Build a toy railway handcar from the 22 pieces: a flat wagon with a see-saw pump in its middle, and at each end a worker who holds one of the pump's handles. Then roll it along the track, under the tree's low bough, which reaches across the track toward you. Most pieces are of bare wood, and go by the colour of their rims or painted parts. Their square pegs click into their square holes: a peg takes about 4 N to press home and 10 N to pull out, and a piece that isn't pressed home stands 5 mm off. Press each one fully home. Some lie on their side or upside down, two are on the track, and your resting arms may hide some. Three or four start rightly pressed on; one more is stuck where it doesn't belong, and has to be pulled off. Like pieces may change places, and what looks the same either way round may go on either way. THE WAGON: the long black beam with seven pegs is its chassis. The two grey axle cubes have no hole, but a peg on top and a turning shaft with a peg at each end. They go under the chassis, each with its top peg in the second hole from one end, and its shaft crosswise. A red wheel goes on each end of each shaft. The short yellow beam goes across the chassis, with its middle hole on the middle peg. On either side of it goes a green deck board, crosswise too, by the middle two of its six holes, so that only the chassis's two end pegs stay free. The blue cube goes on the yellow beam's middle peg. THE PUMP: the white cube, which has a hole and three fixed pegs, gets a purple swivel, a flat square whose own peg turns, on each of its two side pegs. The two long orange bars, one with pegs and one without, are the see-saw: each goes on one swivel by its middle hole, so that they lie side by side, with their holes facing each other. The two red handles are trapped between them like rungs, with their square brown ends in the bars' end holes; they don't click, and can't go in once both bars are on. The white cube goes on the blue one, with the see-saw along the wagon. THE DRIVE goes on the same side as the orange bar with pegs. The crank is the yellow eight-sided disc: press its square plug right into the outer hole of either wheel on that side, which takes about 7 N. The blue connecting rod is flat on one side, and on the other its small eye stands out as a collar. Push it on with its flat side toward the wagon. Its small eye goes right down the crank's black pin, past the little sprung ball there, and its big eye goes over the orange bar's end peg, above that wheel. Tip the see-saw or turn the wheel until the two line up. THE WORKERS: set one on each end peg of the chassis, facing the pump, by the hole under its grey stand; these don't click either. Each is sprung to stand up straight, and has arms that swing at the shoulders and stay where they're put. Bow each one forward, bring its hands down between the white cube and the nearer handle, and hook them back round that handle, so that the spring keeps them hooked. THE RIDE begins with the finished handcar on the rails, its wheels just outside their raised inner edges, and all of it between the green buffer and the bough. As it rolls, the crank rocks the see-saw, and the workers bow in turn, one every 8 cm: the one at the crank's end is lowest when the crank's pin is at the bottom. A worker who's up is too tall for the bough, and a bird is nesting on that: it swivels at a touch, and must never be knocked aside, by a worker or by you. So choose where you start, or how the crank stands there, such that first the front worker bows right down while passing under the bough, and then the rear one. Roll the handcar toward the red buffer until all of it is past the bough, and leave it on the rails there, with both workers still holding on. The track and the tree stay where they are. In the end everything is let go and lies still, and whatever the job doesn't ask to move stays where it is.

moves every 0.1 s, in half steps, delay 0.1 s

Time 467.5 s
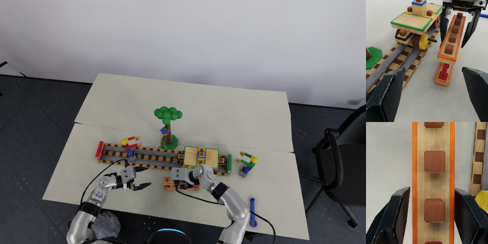C560 R498748319451587502505501600031e547702284 L467733321590533529531499405060e416709264

R494492505502500502470
R494492503502498502470
R494492503502498502470
R494492505
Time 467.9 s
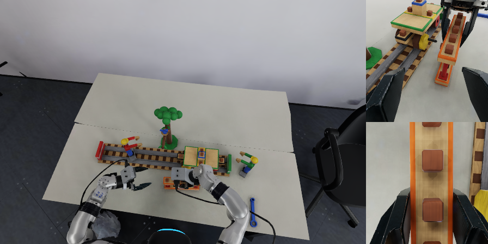C560 R498748319451587502505500600031e547702284 L467733321590533529531499405060e416709264

R494492505
R494492505
R494492503
R494492503
R494492503
R494492503
R496492504
R496492502
R496492504
R496492502
R496492504
R494492503
R496464502 L500500500500500500511
R496434500504500502490 L500500500500500500511
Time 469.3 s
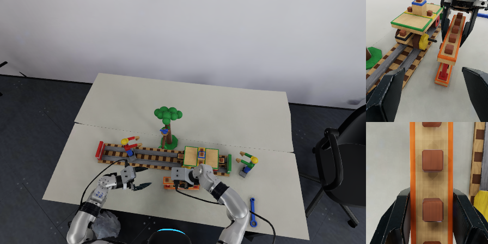C560 R498747319451587502505500600031e548701283 L467733321590533529531499405062e416709264

R501414494518502500490 L500500500500500500506
R504410483532502501490
R500440482526500501490
R496450482530498501490
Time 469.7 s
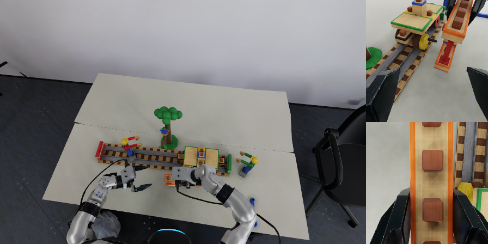C560 R500734318453587515506486599031e552694280 L467733321590533529531499405070e416709264

R501452488536500501490
R511446491546502500490
R507448493548500499490
R510454499550500501490
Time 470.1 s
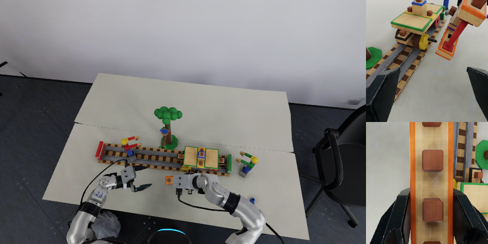C560 R502728316454583532506467594031e557692276 L467733321590533529531499405070e416709264

R513460505548500499490
R515464511548500499490
R513464515550500499490
R520466522552502499490
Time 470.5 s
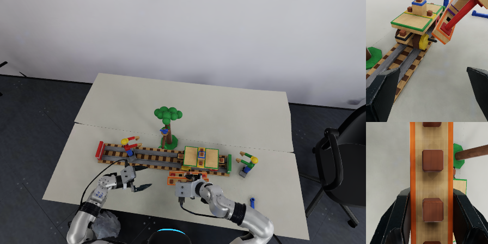C560 R505722316455571555506441581031e563691270 L467733321590533529531499405070e416709265

R519468526552502499490
R519470532554502499490 L525502510505496489500
R520472536554500499490 L548504519510494477500
R522480540550500497490 L571506527510494475500
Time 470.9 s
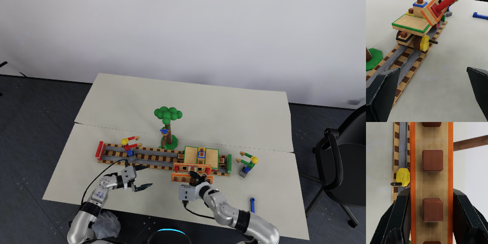C560 R509719320456553573506421561031e566693265 L471733323591527532533499406070e418712266

R522484542548500497490 L577510529508494479500
R515486535538502498490 L561512524505494487500
R520490538538502498490 L561514524505496489500
R520494544540502498490 L567512526507496487500
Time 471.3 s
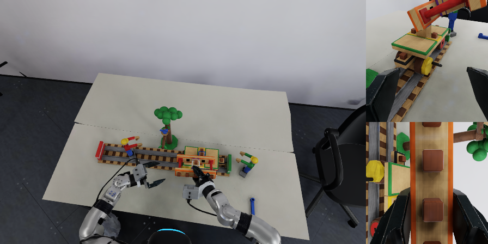C560 R512719325457538582505410544031e568696263 L481734327592515536536499407070e422719270

R518498538534502499490 L562510522507498489500
R516500543536500497490 L560512520507496487500
R518502544536500497490 L558510522507496487500
R519506546536500497490 L562508520507498487500
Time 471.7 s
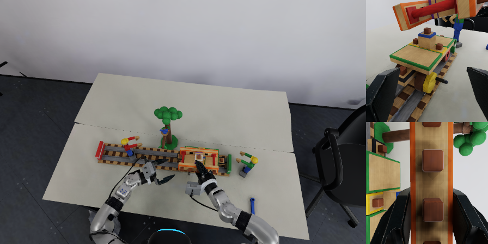C560 R515721332458520589504403524031e567700264 L493735332592504540540498408070e430726274

R513500529524502498490 L537506512505500493500
R508504523520502500490 L520504502
R506508520518500500490 L512502497
R506514522518500500490 L513498493
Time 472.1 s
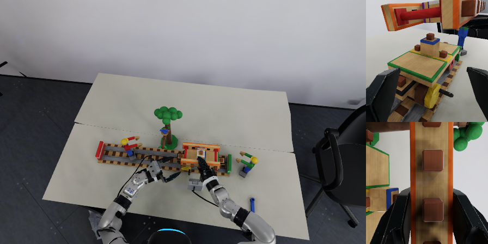C560 R517724337459510591504401513031e566704265 L496736335591500542542498409070e434728276

R508508519518500498490 L513498493
R504506516516500498490 L513498493
R505504514514500499490 L513498493
R503504512512500499490 L513498493
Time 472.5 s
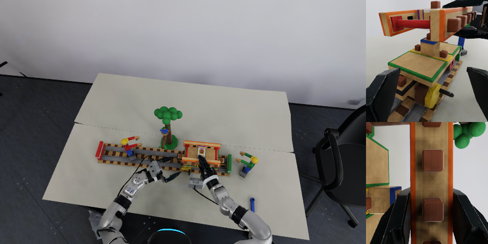C560 R518727340459504591503400506031e565708267 L496736335591500542542498409070e434728276

R503502512512500499490 L513498493
R503502512512500501490 L513498493
R503498508508500501490 L511498493
R500494504 L508496495
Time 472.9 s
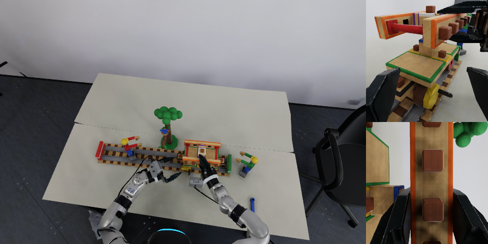C560 R519729341460501591503400502031e564709268 L497736334591501541541499409070e435728276

R498492502 L506496497
R498490502 L504498498
R498490502 L504500498
R498490500 L504500498
R498490500 L504500498
R498490500 L504498498
R498490502
R498490502
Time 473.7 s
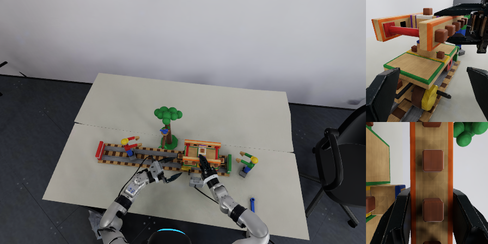C560 R519729341459501591503400502031e564710268 L498736334592500540540499408070e435728276

R498492502
R498492502
R498492502
R500494504
R503496506506500499490
R502498504
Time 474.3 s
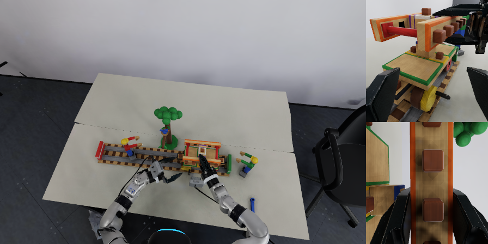C560 R519729341460500591503400501031e564710268 L498736334592500540540499408070e435728276

R500500502
hold
hold
hold
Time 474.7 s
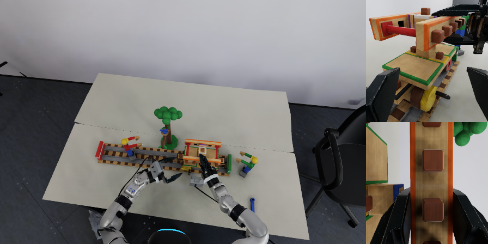C560 R520729342460499591503400500031e564710268 L498736334592500540540499408070e435728276

hold
R500500500
R500502498
hold
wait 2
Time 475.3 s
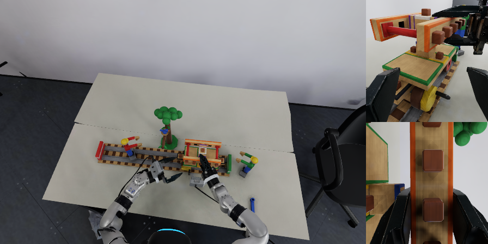C560 R520729342459498591503400499031e564711268 L498736334592500540540499408070e435728276

hold
R500502500
R502506500498500500490
R502508500
R502508502
R500510502
R500510502
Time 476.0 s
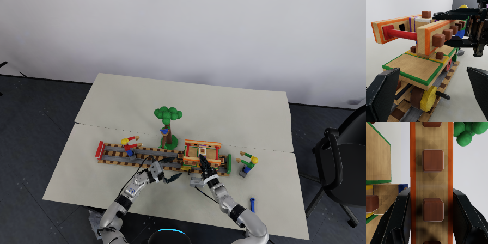C560 R520730342460499591503400500031e564711268 L498736334592500540540499408070e435728276

R500508500
R502504500
hold
hold
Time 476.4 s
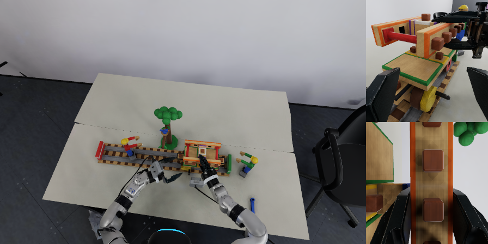C560 R520731342460499591503400500031e563712268 L498736334592500540540499408070e435728276

R502518498496500498490
R502530496492500499490
R502530496492500499490
R501536494488500497490
R503542492485502495490
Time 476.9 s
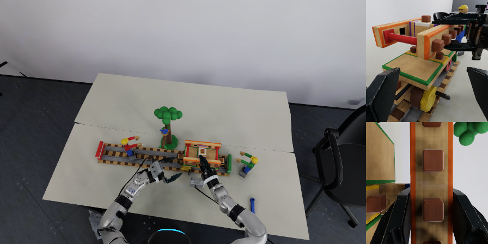C560 R520732342459498591503400500031e563712268 L498736334592500540540499408070e435728276

R503544492483502496490
R503544492484500498490
R503548490482500496490
R505554489480500496490
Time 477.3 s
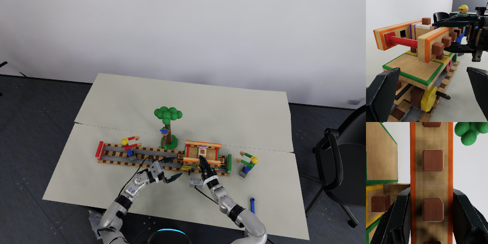C560 R520733342459499591503400500031e563712268 L498736334592500540540499408070e435728276

R505558487478502496490
R505560487478502496490
R503558488480502496490
R505558487479502494490
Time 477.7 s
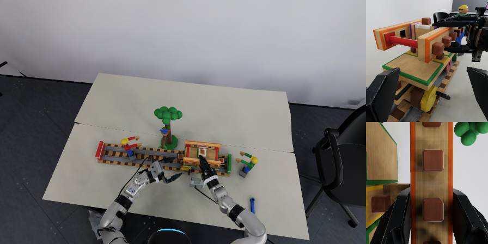C560 R520733342459498591504400499031e563713268 L498736334592500540540499408070e435728276

R505556487477500494490
R505556487477500494490
R505556487477500494490
R505556487477502494490
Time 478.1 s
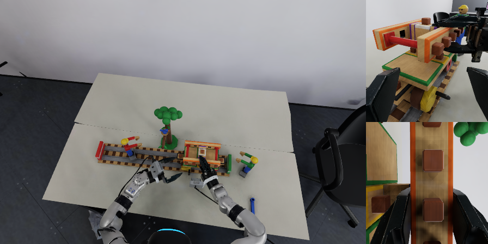C560 R520733342459498591504400499031e563713268 L498736334592500540540499408070e435728276

R505556487477502494490
R505556487477502494490
R507556487477502494490
R507558487477500494490
R505556487477500494490
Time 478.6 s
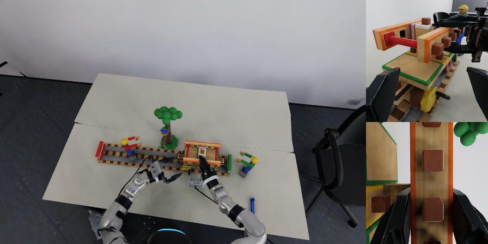C560 R520733342460498591503400499031e563713268 L498736334592500540540499408070e435728276

R505556487477500494490
R505556487477502494490
R507556487477502494490
R507556487477502494490
R500500500500500500490
hold
R500506498
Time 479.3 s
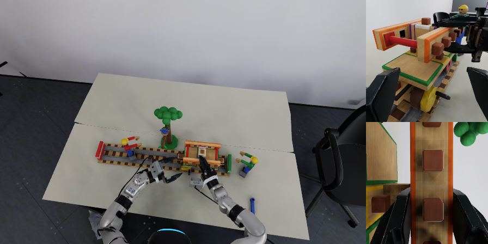C560 R520733342459498591503400499031e563713268 L498736334592500540540499408070e435728276

R502510498
R502510500494500499490
R502508500492500497490
R504510500492502497519
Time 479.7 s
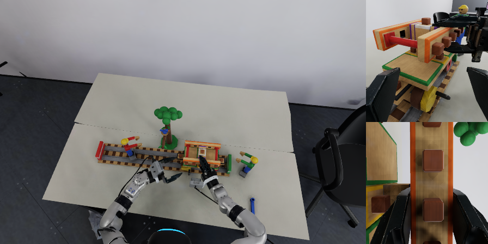C560 R520733342459498591503400499031e563713268 L498736334592500540540499408070e435728276

R504508500494502499519
R504508500494502501517
R504506500
R504506500
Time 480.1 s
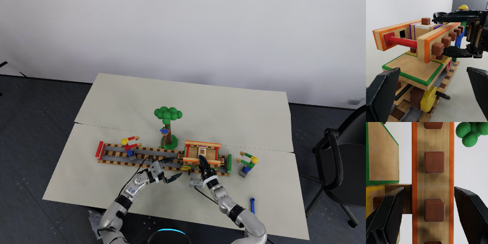C560 R519733341459500591502400501048e563713268 L498736334592500540540499408070e435728276

R504506500
R504506502
R504508502
R504506502
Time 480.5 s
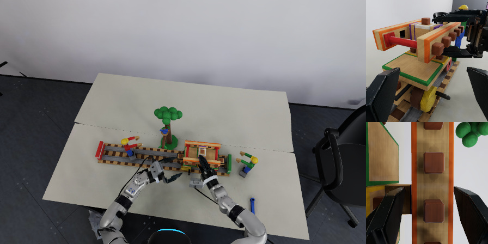C560 R519733341459500591502400501049e563713268 L498736334592500540540499408070e435728276

R504506502
R504506502
R504506500
R504506500
R504506500
R504506502
R504506502
R504506500
R504506500
R504506500
R504506500
R504506500
R504506502
R502506500
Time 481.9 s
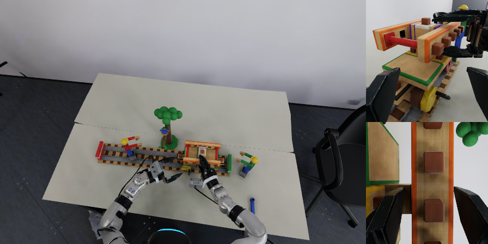C560 R519733341459500591503400501049e563712268 L498736334592500540540499408070e435728276

R502506500
R502504500
R502502500
R509502485
R515504470
R516502460
R512496459
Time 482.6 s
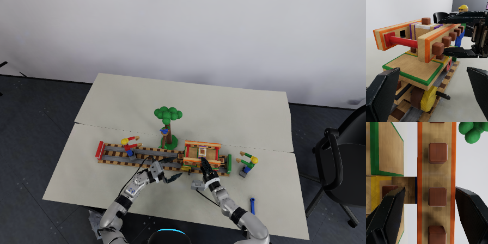C560 R522734338460503592502400504049e565711265 L498736334592500540540499408070e435728276

R510492459
R510490459506496501500
R530498459499498494500
R548506457493498489500
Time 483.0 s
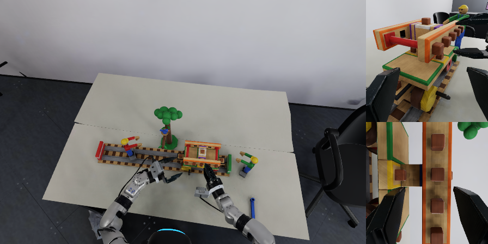C560 R526735331461504592502400505049e568709260 L498736334592500540540499408070e435728276

R544510462493498487500
R543516462486498483486
R548518459480500480486
R545516466482500480492
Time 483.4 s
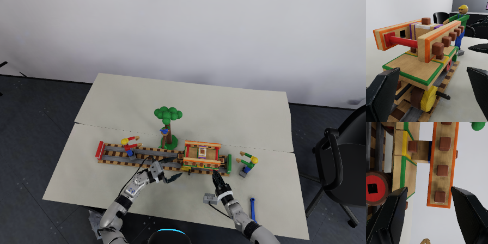C560 R537736324464515592490401513037e571701252 L498736334592500540540499408070e435728276

R541522464478500480500
R545524464475500474500
R556526458471502469500
R552526461469502469500
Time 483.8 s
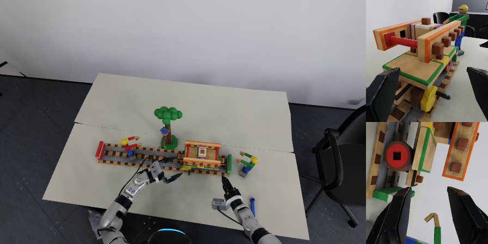C560 R545739319468531590479405525036e572695247 L498736334592500540540499408070e435728276

R549524463469502469500
R549524465469504467500
R547524467469504467500
R547522469469504467500
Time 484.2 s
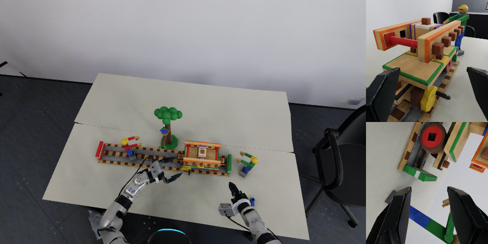C560 R555743312480555581461420545036e571689242 L498736334592500540540499408070e435728276

R546518473471504467500
R548518473471504467500
R546518475470504465500
R546518477470504465500
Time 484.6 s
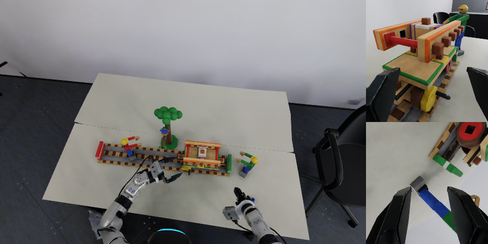C560 R560746308491570571450435558036e571687241 L498736334592500540540499408070e435728276

R546516479470504465500
R546516481470504465500
R542518482470504465500
R543518484470506465500
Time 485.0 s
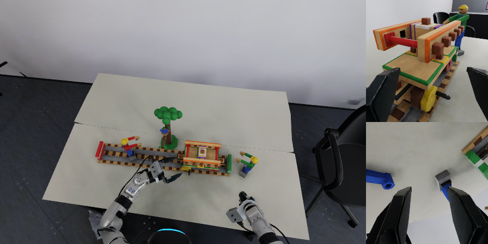C560 R567749304508582557441458569036e571688242 L498736334592500540540499408070e435728276

R539518488473506466500
R537518492475504468500
R530514495482502476500
R526512497486502481500
